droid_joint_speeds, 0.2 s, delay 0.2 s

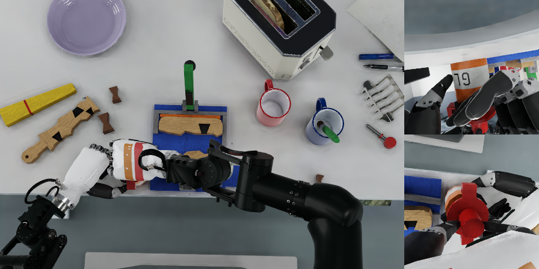R joints 72 2 -7 66 -127 -5 8, 353 127 100, -4 23 -97, -13 96 23, 26, tips -50 107 195, -57 155 213, -54 106 159, -75 108 152, -95 111 146. L joints -4 17 -54 -63 117 18 -24, 353 140 27, 2 -93 -37, 99 -4 16, 53, tips 33 100 189, 37 184 197, 42 129 142, 58 138 132, 77 145 123. Camera 166 -37 1260, 22 1 -97, 3 -100 0

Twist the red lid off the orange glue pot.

[-0.09, -0.55, 0.00, 0.79, 0.04, 0.28, -0.59, 1.00, 0.000, 0.000, 0.000, 0.000, 0.000, 0.000, 0.000, 0.000, 0.000, 0.000, 0.000, 0.000, 0.000, 0.000, 0.000, 0.03, 0.10, -0.02, -0.10, -0.05, -0.04, 0.00, 0.32, -0.001, -0.005, 0.000, -0.001, 0.005, 0.000, 0.000, 0.000, 0.000, 0.000, 0.000, 0.000, 0.000, 0.000, 0.000]
